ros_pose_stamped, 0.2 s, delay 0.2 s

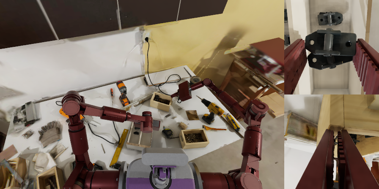R 663 -174 104, 7 74 -67, -100 10 0, 2. L 349 47 114, 20 -3 -98, -16 -99 -1, 40. Camera -104 72 1037, 64 1 -77, 2 -100 0
right_pose: {position: {x: 0.6633, y: -0.1742, z: 0.1042}, orientation: {x: -0.612, y: 0.677, z: 0.275, w: 0.301}}
right_gripper: {position: 0.0025}
left_pose: {position: {x: 0.3492, y: 0.0472, z: 0.1139}, orientation: {x: 0.991, y: -0.082, z: 0.103, w: 0.006}}
left_gripper: {position: 0.0401}

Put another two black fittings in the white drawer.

right_pose: {position: {x: 0.6619, y: -0.1750, z: 0.1023}, orientation: {x: -0.618, y: 0.676, z: 0.269, w: 0.298}}
right_gripper: {position: 0.0026}
left_pose: {position: {x: 0.3529, y: 0.0451, z: 0.0352}, orientation: {x: 0.991, y: -0.080, z: 0.104, w: 0.007}}
left_gripper: {position: 0.0000}
